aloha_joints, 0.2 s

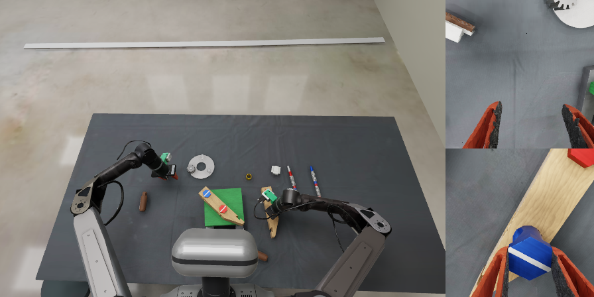R joints 22 129 -53 -26 -78 40, 370 -239 81, 12 10 -99, 60 -80 -1, 32. L joints -33 145 -98 -5 74 -42, 512 230 131, -3 -25 -97, -4 -97 25, 49. Camera 52 -24 1212, 50 1 -87, -1 -100 -2
[-0.572, 2.534, -1.718, -0.080, 1.289, -0.742, 0.50, 0.383, 2.254, -0.933, -0.453, -1.358, 0.704, 0.32]

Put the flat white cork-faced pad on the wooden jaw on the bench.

[-0.559, 2.478, -1.637, 0.004, 1.239, -0.717, 0.51, 0.383, 2.254, -0.933, -0.453, -1.358, 0.704, 0.00]
